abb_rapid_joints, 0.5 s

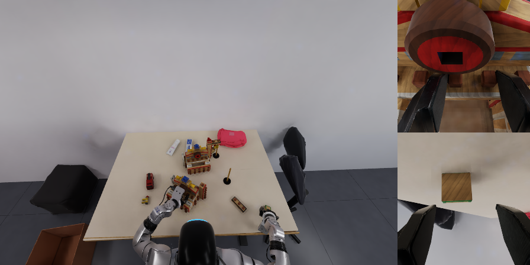R joints 14 -71 -23 2 -90 -38 19, 252 -403 48, 63 -29 -72, 45 89 3, 56. L joints -35 43 -13 -30 -70 61 25, 322 76 94, 74 -44 -51, -51 -86 0, 45. Camera -61 -8 1004, 70 1 -72, 2 -100 1
T_ROB_R: MoveAbsJ [13.6,-71.5,-23.1,2.4,-90.3,-37.9,18.9], vmax, fine, tool0;
T_ROB_R: g_MoveTo 56.0;
T_ROB_L: MoveAbsJ [-35.5,43.0,-13.1,-29.7,-70.0,60.9,25.2], vmax, fine, tool0;
T_ROB_L: g_MoveTo 45.3;

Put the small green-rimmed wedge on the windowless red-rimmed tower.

T_ROB_R: MoveAbsJ [13.7,-71.6,-22.8,3.7,-91.9,-36.6,18.2], vmax, fine, tool0;
T_ROB_R: g_MoveTo 56.8;
T_ROB_L: g_MoveTo 0.0;
